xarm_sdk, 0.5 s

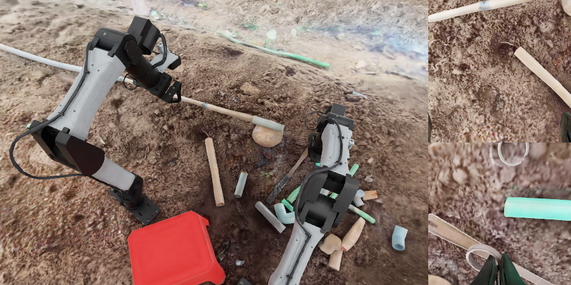R 515 -158 434, 22 1 -98, -85 -49 -20, 6. L 272 308 669, 44 -2 -90, 2 -100 3, 98. Camera -76 -145 1186, 45 35 -82, 61 -80 0
right.set_servo_cartesian([515.1, -158.2, 433.8, -168.7, -5.4, -61.0])
right.set_gripper_position(52)
left.set_servo_cartesian([271.8, 308.1, 668.8, 178.3, -26.0, 1.9])
left.set_gripper_position(850)

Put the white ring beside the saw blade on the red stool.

right.set_servo_cartesian([412.5, -137.0, 517.4, -166.4, -6.1, -52.6])
right.set_gripper_position(0)
left.set_servo_cartesian([271.9, 308.1, 669.0, 178.3, -26.0, 1.9])
